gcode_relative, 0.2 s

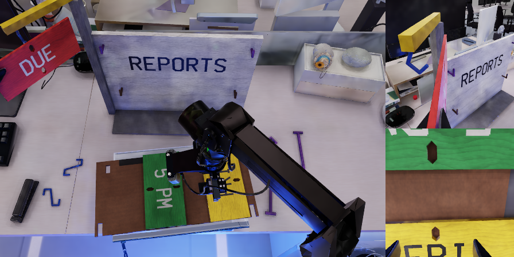R 290 -89 165, 1 7 -100, 100 2 1, 59. L 441 306 404, 69 -72 -10, -72 -69 0, 5. Camera 6 -6 899, 49 -7 -87, -10 -99 3

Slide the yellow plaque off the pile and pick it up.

T1 G91 G1 X-0.8 Y-0.2 Z-0.4 A0.0 B0.0 C0.2 S60.4
T2 G91 G1 X0.0 Y0.0 Z0.0 A0.0 B0.0 C0.0 S0.0
